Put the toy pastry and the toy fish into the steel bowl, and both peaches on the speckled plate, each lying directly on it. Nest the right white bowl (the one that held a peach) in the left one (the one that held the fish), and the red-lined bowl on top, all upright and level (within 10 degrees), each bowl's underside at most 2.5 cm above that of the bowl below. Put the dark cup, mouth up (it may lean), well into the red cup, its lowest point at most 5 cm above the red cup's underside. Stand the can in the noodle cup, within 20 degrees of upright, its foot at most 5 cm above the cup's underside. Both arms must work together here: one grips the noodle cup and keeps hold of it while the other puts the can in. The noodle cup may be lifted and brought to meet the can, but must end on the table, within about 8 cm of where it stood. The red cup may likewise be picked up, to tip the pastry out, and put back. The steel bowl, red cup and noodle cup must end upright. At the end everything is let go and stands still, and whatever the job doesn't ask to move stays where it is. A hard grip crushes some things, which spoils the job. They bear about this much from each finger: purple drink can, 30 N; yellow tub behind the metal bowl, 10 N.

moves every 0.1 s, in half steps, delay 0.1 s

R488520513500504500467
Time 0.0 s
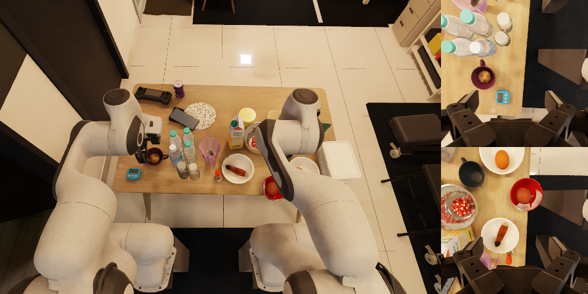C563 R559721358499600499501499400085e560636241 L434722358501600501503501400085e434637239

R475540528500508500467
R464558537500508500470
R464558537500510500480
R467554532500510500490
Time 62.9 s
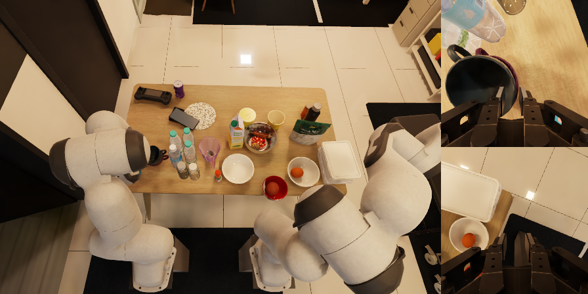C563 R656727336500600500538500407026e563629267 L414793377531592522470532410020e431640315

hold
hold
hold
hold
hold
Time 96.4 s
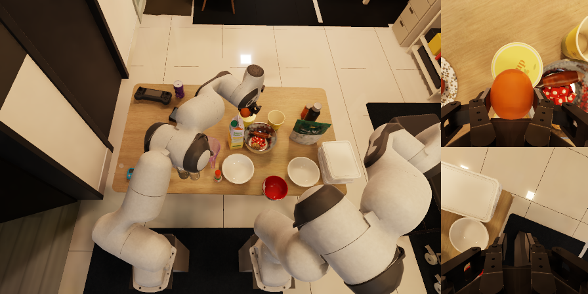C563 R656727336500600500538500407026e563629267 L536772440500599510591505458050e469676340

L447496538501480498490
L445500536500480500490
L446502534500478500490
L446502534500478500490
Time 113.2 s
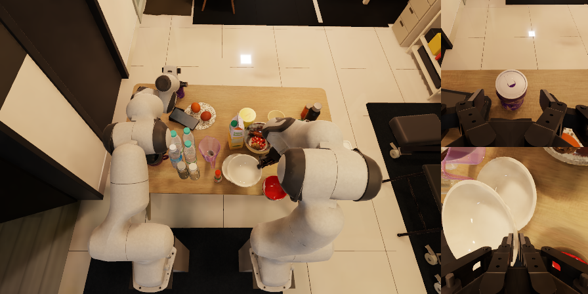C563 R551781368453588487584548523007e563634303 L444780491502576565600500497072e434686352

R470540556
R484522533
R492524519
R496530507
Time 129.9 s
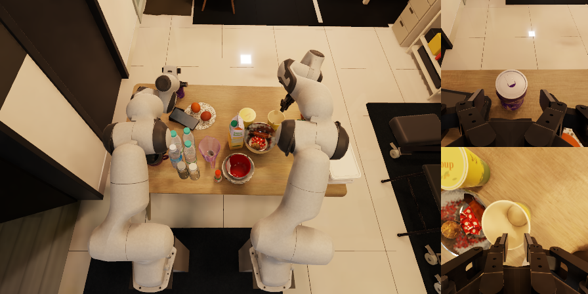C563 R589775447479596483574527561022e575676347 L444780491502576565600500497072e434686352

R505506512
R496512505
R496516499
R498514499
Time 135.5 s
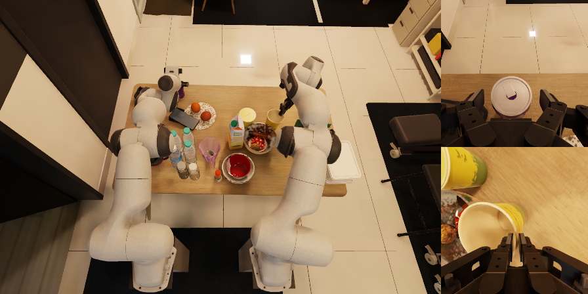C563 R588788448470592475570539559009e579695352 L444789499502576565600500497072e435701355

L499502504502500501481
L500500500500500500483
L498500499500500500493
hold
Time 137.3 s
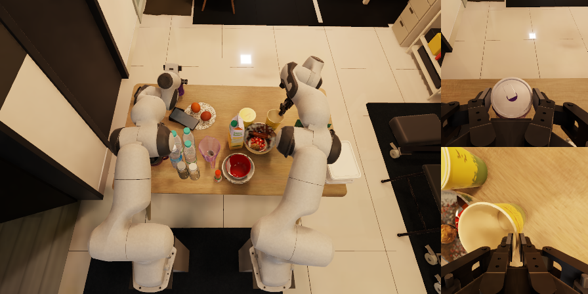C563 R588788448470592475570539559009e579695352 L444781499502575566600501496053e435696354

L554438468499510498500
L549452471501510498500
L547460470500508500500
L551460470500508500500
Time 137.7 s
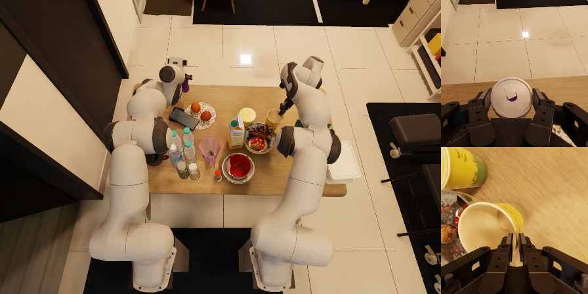C563 R588788448470592475570539559009e579695352 L454768493507576565599500490053e436681350

L556462469500508500500
L556466469502508501500
L554474466502508501500
L559476466500508500500
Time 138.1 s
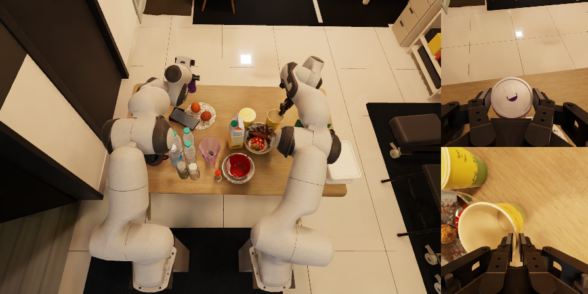C563 R588788448470592475570539559009e579695352 L465761487511576564599500483053e440673346

L559478466500508500500
L559478466500508500500
L559484466502508499500
L559484466502508499500
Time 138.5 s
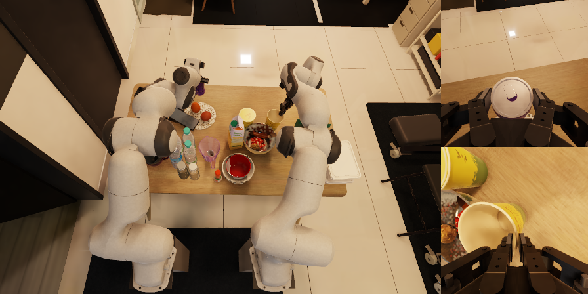C563 R588788448470592475570539559009e579695352 L478757480515576563597500477053e443666343

L559488466500506500500
L561488464500506500500
L561488466500506500500
L559490466502506501500
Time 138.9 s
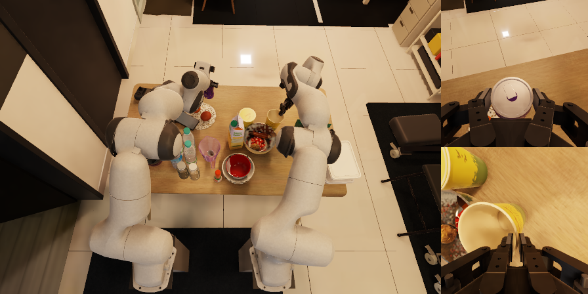C563 R588788448470592475570539559009e579695352 L491755472519576562596500471053e448662339

L556494467502506501500
L562492467502506501500
L561494466500506500500
L558492468500506500500
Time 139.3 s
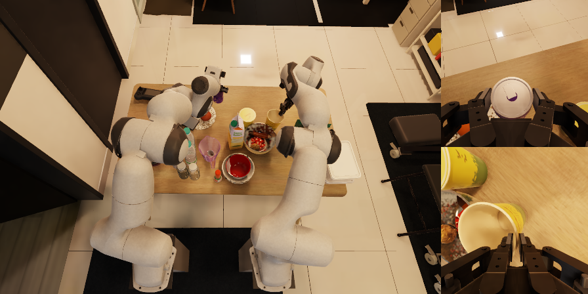C563 R588788448470592475570539559009e579695352 L503755465522576561594500466053e453660336

L559494466501506498500
L561496466501506498500
L561496466502506501500
L561494466502504501500
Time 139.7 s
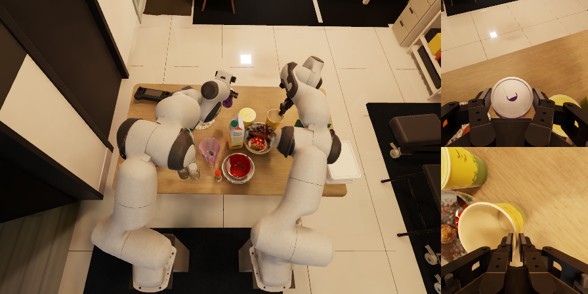C563 R588788448470592475570539559009e579695352 L516755457525576560592500461053e458658332

L561492466502504501500
L561494466500506500500
L560494468501506498500
L560494468501504498500
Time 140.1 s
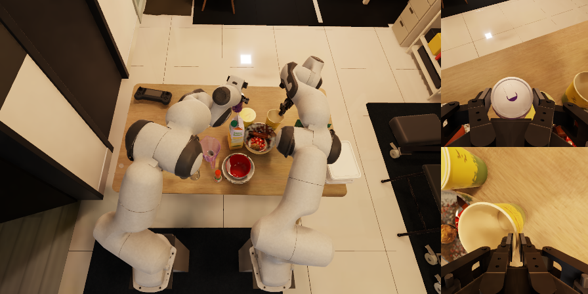C563 R588788448470592475570539559009e579695352 L529754450528576559590500457053e464657329

L561494466500504500500
L561494466500504500500
L534494483
L529494488502502501500
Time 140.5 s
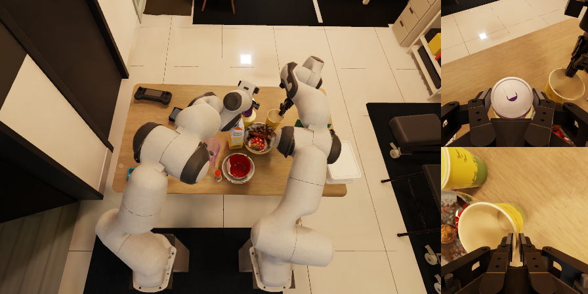C563 R588788448470592475570539559009e579695352 L541754442530576558588500453053e469657325

L529494488
L541492481500504500500
L531494487
L516494496
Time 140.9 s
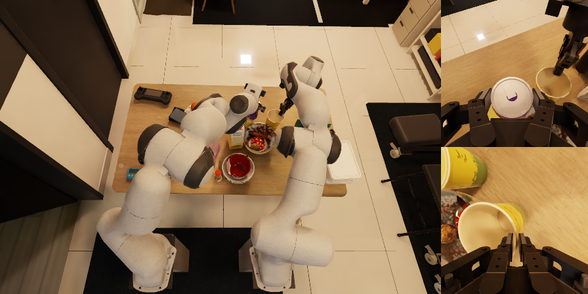C563 R588788448470592475570539559009e579695352 L547753438531576557587500452053e472657323

L516496496502502499500
L521496492
L518496495
L514496496
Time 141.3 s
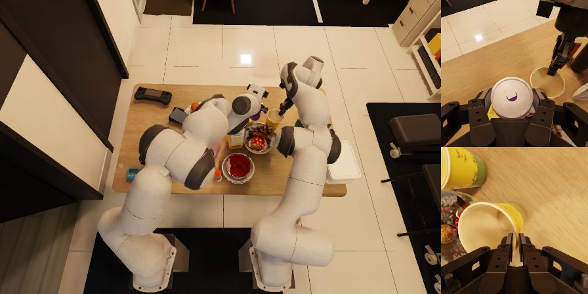C563 R588788448470592475570539559009e579695352 L550753437532576557587500450053e473657322

L516496495
L516496495500502500500
L513496500
L508496502
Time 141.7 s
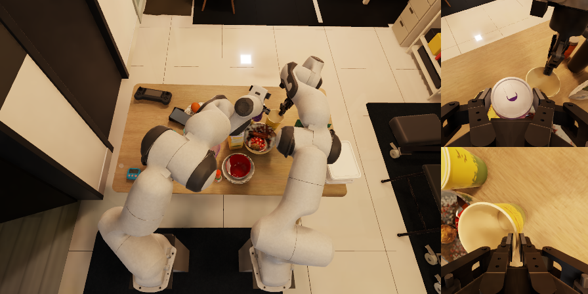C563 R588788448470592475570539559009e579695352 L552753435533576557586500450053e474657321

L503496503
L503498503
L503498503
L503498503
L503500503
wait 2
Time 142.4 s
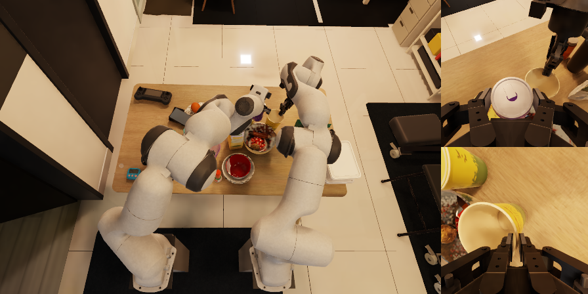C563 R588788448470592475570539559009e579695352 L553752436533576557586500450053e474657322

hold
hold
L527500502504496495500
L551500503510492488500
L572502505514490483500
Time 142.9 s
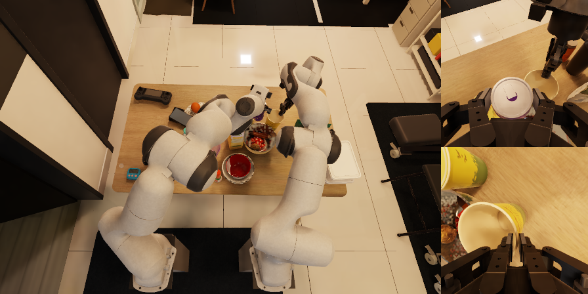C563 R588788448470592475570539559009e579695352 L555752436534574558587499451053e477659321

L569504507514490483500
L559504514513488485500
L559504512512488487500
L544518505509494492500
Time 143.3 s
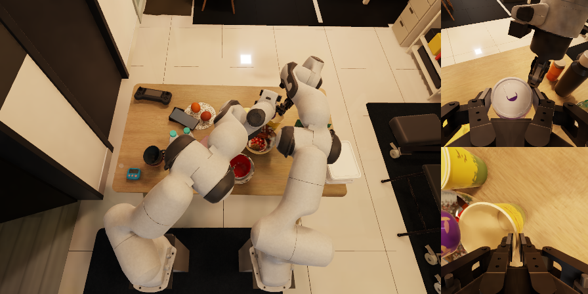C563 R588788448470592475570539559009e579695352 L569753437537565567590493457053e489668318

L522528509505498497500
L498526514
L501520511
L510524501
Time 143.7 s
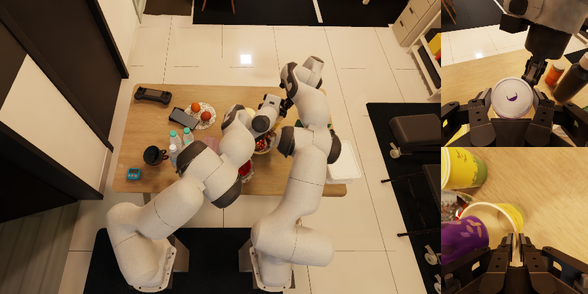C563 R588788448470592475570539559009e579695352 L573759438537562569591492459053e495676317

L509530505
L508534507
L508532509
L510534507498500501500
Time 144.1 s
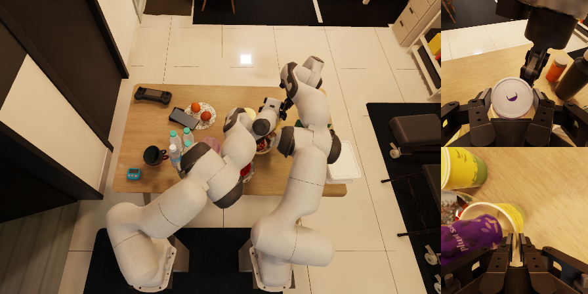C563 R588788448470592475570539559009e579695352 L575766439537562569591492459053e496681319

L512536508494500505500
L514536510491500510500
L511528512492500512500
L512522510493500510500
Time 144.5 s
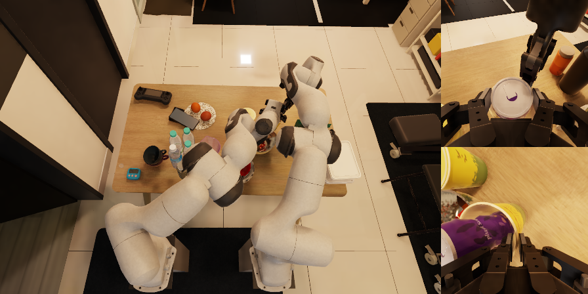C563 R588788448470592475570539559009e579695352 L576774440534567566591495459053e497686321

L507510504
L505512504497502503500
L501512502497500503500
L505514504496500505500
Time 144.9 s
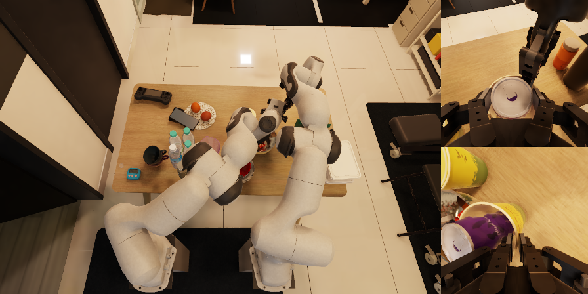C563 R588788448470592475570539559009e579695352 L577777441531571564591497459053e497689323

L508512502496500505500
L506512502
L503510503
L501510502
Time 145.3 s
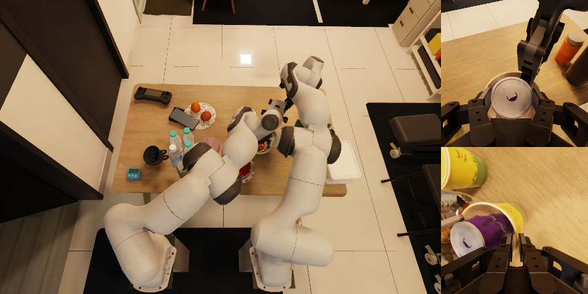C563 R588788448470592475570539559009e579695352 L578780442528573562591499460053e497691324

L502504501500502500507
L502498501500500500507
L502496501500500500505
hold
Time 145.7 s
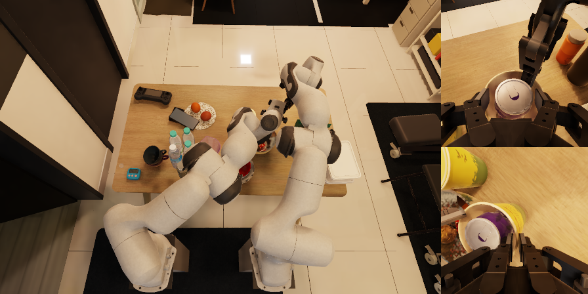C563 R588788448470592475570539559009e579695352 L578781442529573562591499459059e496692325

hold
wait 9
R500504500 L493476489
R500506500 L488454478
R500506500503500497500 L482438463
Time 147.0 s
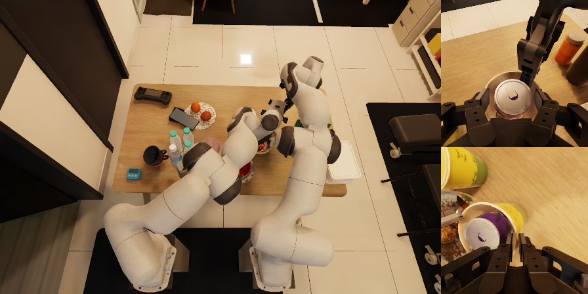C563 R588788448470592475570539559009e579695352 L578778441529573562591498459059e496689323

R499504502507500492500 L480442456
R499502498507500490500 L480452456
R497500495504500495507 L479452460
R501502496501500498507 L479450460
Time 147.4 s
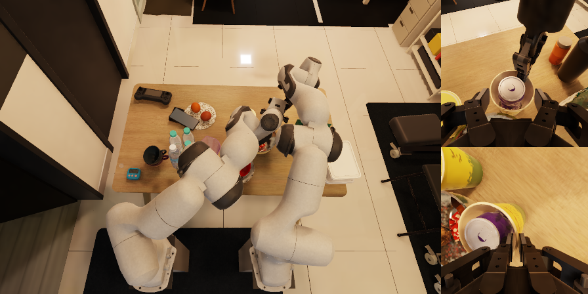C563 R587789448474594478572534561010e578690352 L574766433529573562591498460059e495675316

R506484500504500495505 L487472475
R505464504507500490500 L495494490
R502448501507500492500 L503508503
R499452496 L505502506
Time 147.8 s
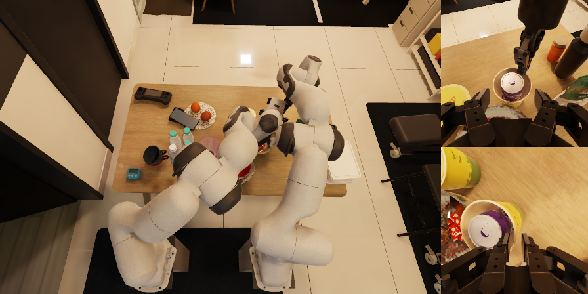C563 R588784449478596481573529562016e577685350 L571761428528574561591499460059e494668312

R505468497501500498500 L503498503
R505476497
R501484498
R499486496
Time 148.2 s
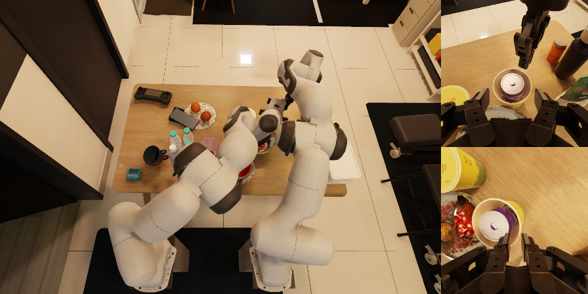C563 R588777449479596482573527562016e576680349 L572761429528573562591499459059e494669312

R501490496
R501484498
R501482498
R501484498
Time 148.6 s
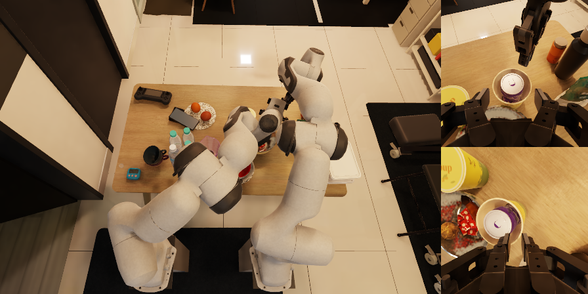C563 R588774449479596482573527562016e576678348 L572761429529573562591499459059e494669312

R501486498
R501488498
R501494498
hold
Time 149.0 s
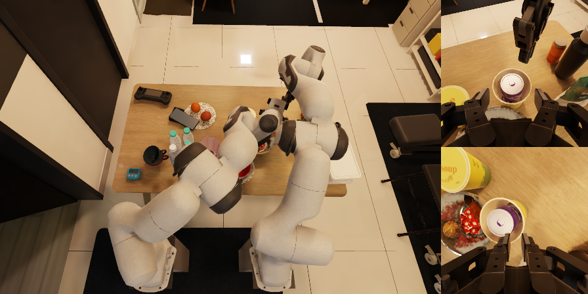C563 R588772449479596482573527562016e576677348 L572761429529573562591499459059e494669312

hold
hold
hold
hold
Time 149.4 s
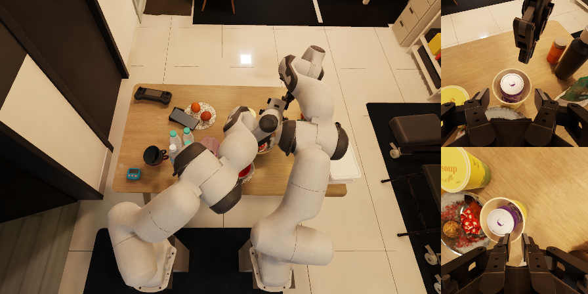C563 R588772449479596482574527562016e576677348 L572761429529573562591499459059e494669312

hold
hold
hold
hold
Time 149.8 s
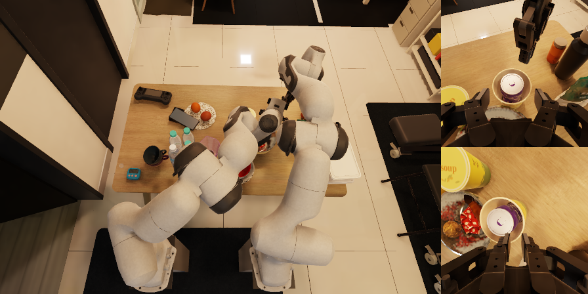C563 R588772449479596482574527562016e576677348 L572761429529573562591499459059e494669312

hold
hold
hold
hold
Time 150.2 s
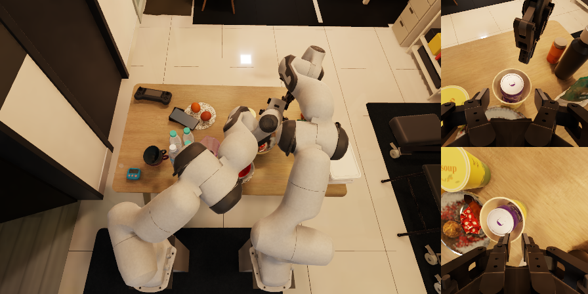C563 R588772449480596482574527562016e576677348 L572761429529573562591499459059e494669312

done
